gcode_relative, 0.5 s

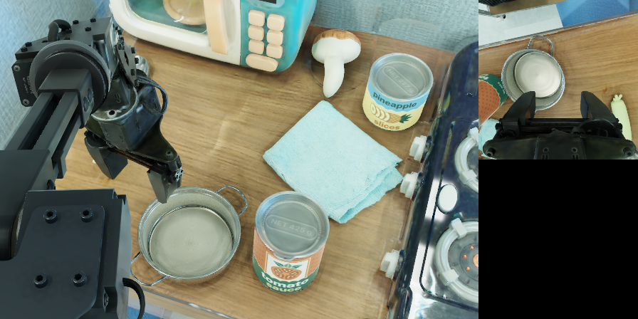R 263 103 96, -3 -12 -99, 15 98 -12, 49. Camera 11 -97 609, 50 20 -84, 38 -92 0

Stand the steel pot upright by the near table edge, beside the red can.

G91 G1 X0.5 Y0.4 Z-0.5 A0.0 B0.0 C0.0 S49.8
